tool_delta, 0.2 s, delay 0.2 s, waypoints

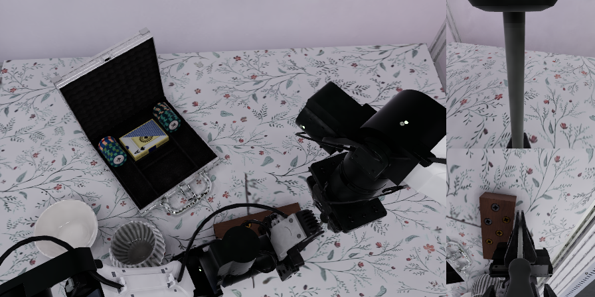R 145 597 227, -12 99 0, 38 5 -92, 41. L 150 715 234, 91 18 38, 38 4 -92, 4. Camera 811, -2 87 50, 100 2 0

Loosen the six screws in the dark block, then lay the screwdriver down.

R504502501499503501501 L501500499500500500496
